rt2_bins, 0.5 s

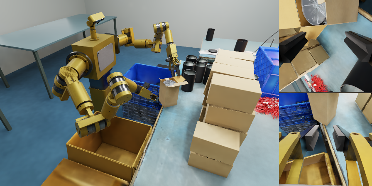R 502 -312 172, 22 72 -66, 95 -30 -1, 29. L 584 -28 170, 37 -55 -75, -40 63 -66, 74. Camera 695 -1071 736, -28 78 -56, 94 34 0

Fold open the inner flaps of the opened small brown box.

0 128 128 128 128 128 128 172 131 129 128 128 128 128 46
